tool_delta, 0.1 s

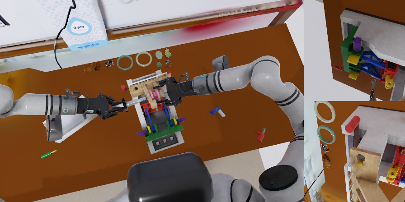R 28 735 216, -76 65 2, 30 38 -88, 44. L -107 738 173, 87 49 8, -30 38 87, 17. Camera 975, 0 97 25, 100 0 0

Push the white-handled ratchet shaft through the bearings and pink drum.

R500500500500500500456 L497499504500500500483
